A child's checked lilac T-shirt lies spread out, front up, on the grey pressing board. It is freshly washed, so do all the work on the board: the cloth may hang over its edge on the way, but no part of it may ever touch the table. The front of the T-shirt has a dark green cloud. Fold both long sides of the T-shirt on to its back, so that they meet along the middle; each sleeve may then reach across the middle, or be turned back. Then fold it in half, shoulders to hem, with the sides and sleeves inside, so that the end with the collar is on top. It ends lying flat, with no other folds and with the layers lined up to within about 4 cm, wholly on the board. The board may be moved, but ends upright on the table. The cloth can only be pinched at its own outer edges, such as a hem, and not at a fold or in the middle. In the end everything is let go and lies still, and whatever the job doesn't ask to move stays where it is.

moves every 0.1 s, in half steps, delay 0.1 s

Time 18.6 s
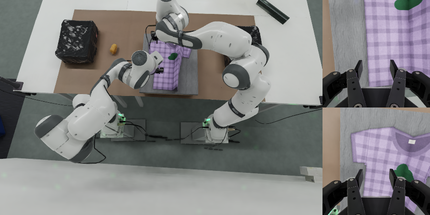C575 R496726426494599509600505508056e586644335 L491733368513595529599490488056e406654258

R436532541506496498500 L473512479510490508500
R457518526506496498500 L470498497510490502500
R473510515506498498500 L470490507510490500500
R480506509506498496500 L470488509510490500500
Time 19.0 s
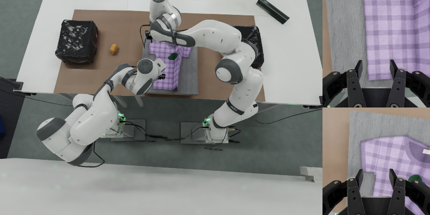C575 R490729430493599509599506509056e582649342 L491736364510595530599494488056e406655256

R484508505506498496500 L470486509510490500500
R484510503506498496500 L470486509510490500500
R484512503 L472486509510492500500
R488512505 L480488505508494500500
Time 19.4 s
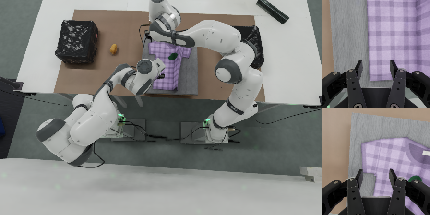C575 R489729430494599511599505509056e581650342 L489736365509595531599494491056e405656255

R492508506 L488490503506496500500
R496504508 L496496502
R500500506
L502502502
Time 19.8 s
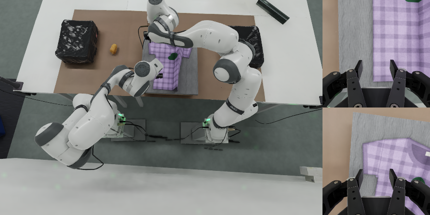C575 R488730431495599512599504510056e580651343 L487734365509593535600494493056e403659253

L504504502
R502498496 L504504502
R502498496 L504504502
R502498496 L504504502
R502498496 L504504502
R502498496 L504504502
R502498496 L504504502
R502498496 L504504502
R486520499502498498500 L508516496496502502500
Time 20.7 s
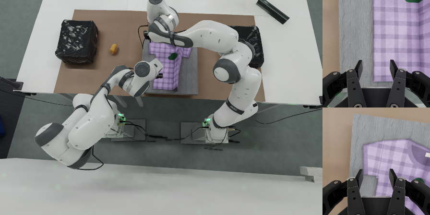C575 R488730431494599512599504509056e580651343 L487734365508593535600494493056e403659253

R472540503504498496500 L510528492494502504500
R456560506506498494500 L511538485492502504500
R450572510504500494500 L513542483494502506500
R453568514504502494500 L513538487494500504500
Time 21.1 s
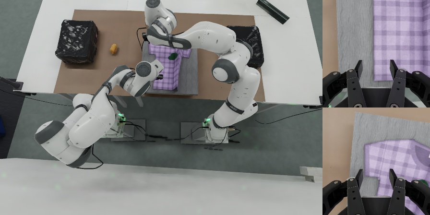C575 R484735430497599514599501511056e577653345 L487739363506595531600496492056e404657255

R461558520 L516536491
R471546521 L516532495
R479538521 L516528497
R483532519502502498500 L514526499500500498500
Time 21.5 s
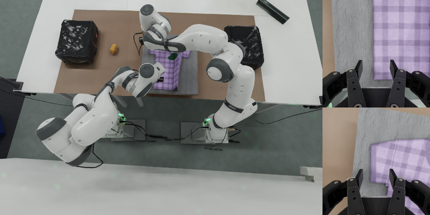C575 R480742431499599515599500511056e574657347 L487743362504595529600499492056e405655256

R487524517 L512520499
R489522513 L510520502
R491524512 L510522504
R493526512 L510524504
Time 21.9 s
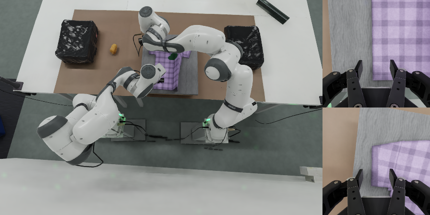C575 R478745432499599515599499511056e572659349 L488746361503596529600499492056e407654258

R495528512 L510526502
R494524510 L510522502
R496518510 L510516502
R496514508 L510512502502498494500e510508492
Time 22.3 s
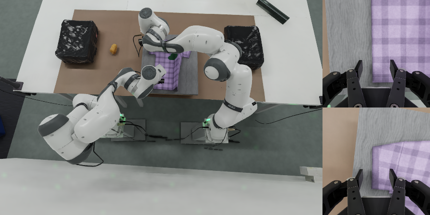C575 R478748432499599515599499511056e572660349 L488748362502596529600500492056e407653259

R496510508 L510508502502498494500e510510490
R496510508 L510506502502498494500
R496510508 L506504502
R496508506
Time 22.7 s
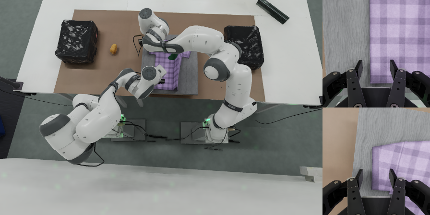C575 R478749432499599516599499511056e571660350 L489750361504596529600498493056e409654259

R496506506502502500460 L498498502502502500460
R496502504500500500460 L496498502502502500460
R498500504500500500460 L496496502502502500460
R500498502500500500463 L496496502502502500461
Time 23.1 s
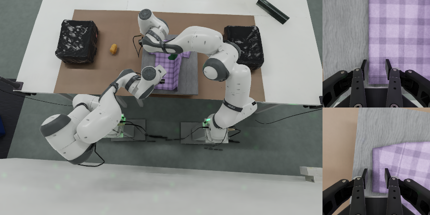C575 R478750433500599516599499510030e571661350 L490750361505596529600497493031e409654259

R502498500500500500478 L496496502502502502477
R502498498500500500488 L496496502502502502485
R502500498500500500489 L496494502502500500489
R502500498500500500489 L496494500502500500489
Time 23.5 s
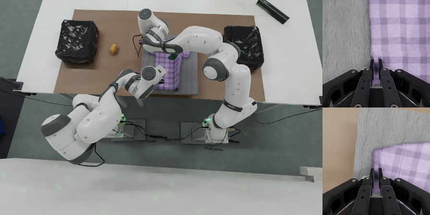C575 R477749433499599516599499510012e571661350 L490750362505596529600497492012e409654258

R502500498500500500489 L496496500502500500489
L496498500
hold
hold
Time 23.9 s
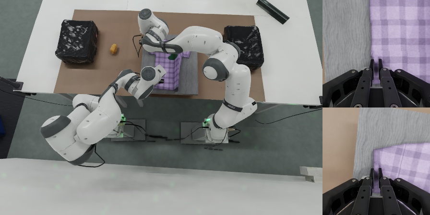C575 R477749433499599516599499510012e571661350 L489749362505595530600497492012e409654258

L502502496
L502502496
L502502496
L502500496
L502500496
L502500496
L502500496
L502500496
L502500496
L502500496
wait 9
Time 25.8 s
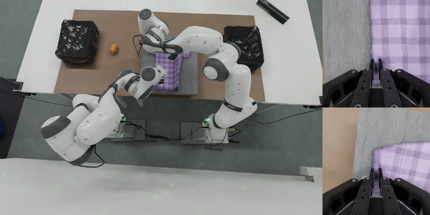C575 R478749433499599516599499510012e571660350 L489749362505595530600498492011e408655257

hold
R510474504500500504490 L506484502
R520448505498502506490 L512468503
R534414506499504512490 L518446509
R544388502495504516490 L521430513502498502490
R548374496493504518490 L517416519504498504490
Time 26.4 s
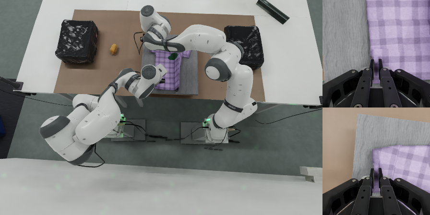C575 R481740436496598519600503506012e575656347 L493744361507596527600495492011e408654257

R548368494493502518490 L513408525506496508490
R544370490493500520490 L509400528506496508490
R537372486491498520490 L505396530506494508490
R533374486491496524490 L503388528506494508490
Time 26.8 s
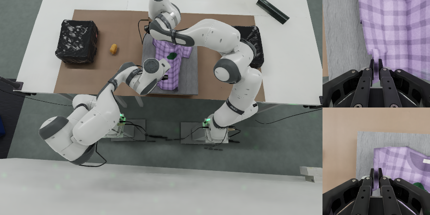C575 R487722438488597520599511502012e581650342 L496733361507596527600495491011e409655257

R529372487491496524490 L499382528506494508490
R525372489491496526490 L497376526508494508490
R521370489493496528490 L497374526508494508490
R514364491493496530490 L491372526506494508490
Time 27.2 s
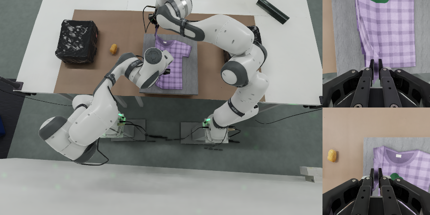C575 R493703439477595519597523500012e587644336 L498715362506596527600496491011e410654258

R508360492494494532490 L489370529506492508490
R494358494494494532490 L477370531506492508490
R482356497494492534490 L469370531506492506490
R462356498496492538490 L453374532504494506490
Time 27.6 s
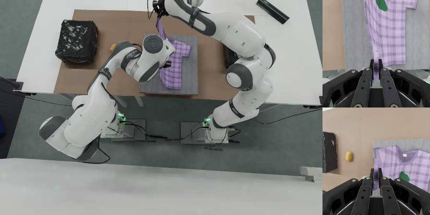C575 R496683439464591520593537497012e591641331 L497696362505596528600497492011e411653259

R446358499496490540490 L441376533504494508490
R432364499496490540490 L426382536502496508490
R420370500496490540490 L418386538502498510490
R408376504496490542490 L410392538502498510490
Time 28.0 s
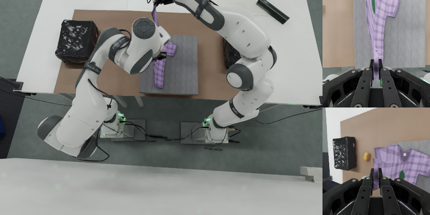C575 R490663439450584522585552497012e591641331 L490677363504596529600498494011e410652261

R400380509494492544490 L408396538502498508490
R395380513494492546490 L406398539502498508490
R391378515494492546490 L404398539502498508490
R401390515496492542490 L416410540502498510490
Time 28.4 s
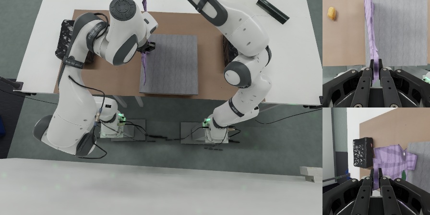C575 R480647439436574522575566498012e589644336 L476661364503596530600499494011e408651262

R413402514496492538490 L428424539502496510490
R438432511495494528490 L454452540500496508490
R458456510495494520490 L474476541500496508490
R474472507495494514490 L486492541498498508490
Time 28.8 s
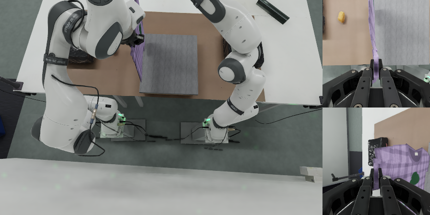C575 R470636440427565522566575498011e584648342 L467651364502595531600500494011e407650263

R480480503497494512490 L488498541498498508490
R484484501496494510490 L488498539500496508490
R484484497496494508490 L488496537500496508490
R486484499496494508490 L492498532500498506490
